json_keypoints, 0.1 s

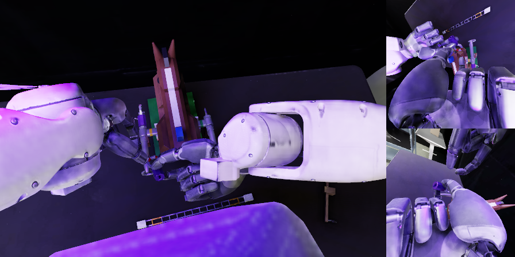R 361 55 230, 4 99 -11, 38 9 92, 16, tips -45 -80 192, -43 -107 197, -27 -77 97, -7 -80 92, 12 -87 82. L 382 80 276, -31 -33 -89, 83 37 -42, 25, tips -46 75 188, -45 114 194, -27 81 96, -7 82 90, 12 88 79. Camera 173 13 798, 42 -6 -91, -13 -99 0
{"right": {"points": [356.2, -64.0, 242.8, 354.1, 53.7, 213.2, 367.7, 56.7, 246.1], "thumb": [-45.4, -79.6, 192.4], "index": [-43.4, -106.5, 197.1], "middle": [-27.4, -77.1, 97.1], "ring": [-7.3, -79.7, 92.2], "little": [11.9, -86.8, 81.8]}, "left": {"points": [418.7, 119.9, 383.0, 400.3, 88.6, 266.4, 363.3, 72.1, 285.3], "thumb": [-46.3, 75.0, 188.4], "index": [-45.1, 114.1, 194.4], "middle": [-26.7, 80.8, 96.2], "ring": [-7.1, 82.0, 89.5], "little": [12.1, 88.2, 79.0]}}

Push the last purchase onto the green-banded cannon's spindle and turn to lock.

{"right": {"points": [358.3, -68.4, 245.6, 358.3, 49.7, 222.3, 365.9, 51.6, 240.7], "thumb": [-45.5, -79.5, 192.5], "index": [-43.5, -106.6, 197.1]}, "left": {"points": [418.5, 120.1, 382.9, 399.9, 88.7, 266.4, 363.1, 72.3, 285.2], "middle": [-26.6, 80.8, 96.3]}}
